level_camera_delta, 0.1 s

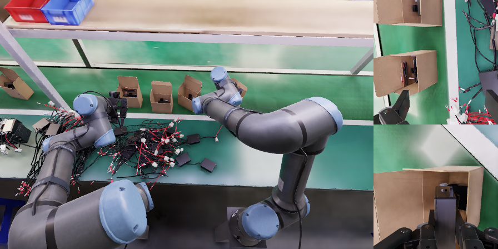R 265 884 764, 38 87 32, -65 50 -57, 24. L -326 777 589, 6 82 57, -9 57 -81, 88. Camera 1015, 1 84 54, 100 -1 0

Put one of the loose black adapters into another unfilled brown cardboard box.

R506508505500500500476 L500500500500500500499
